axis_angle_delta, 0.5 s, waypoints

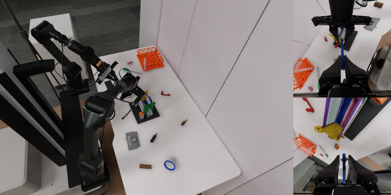R 293 61 147, 8 46 -89, -81 -48 -32, 25. L 233 130 194, 54 -42 -73, -81 -49 -32, 7. Camera 134 -627 959, 22 58 -78, 93 -36 0

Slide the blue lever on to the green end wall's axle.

right position: 0.0 0.0 0.0; rotation: -0.57 0.37 -0.74 0.7; gripper: 0.0
left position: 0.0 0.0 0.0; rotation: 0.61 0.78 0.13 0.2; gripper: 2.1
